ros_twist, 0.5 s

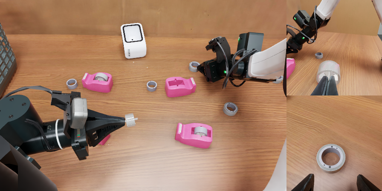R 520 -240 41, 70 41 -59, 49 -87 -2, 46. L 198 25 180, 25 -97 -1, -97 -25 2, 3. Camera -22 -31 545, 63 1 -78, 2 -100 0

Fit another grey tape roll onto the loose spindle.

right_twist: {linear: {x: 0.008, y: 0.004, z: -0.021}, angular: {x: 0.00, y: 0.01, z: -0.01}}
right_gripper: {position: 0.046}
left_twist: {linear: {x: 0.000, y: 0.000, z: 0.000}, angular: {x: 0.00, y: 0.00, z: 0.00}}
left_gripper: {position: 0.000}
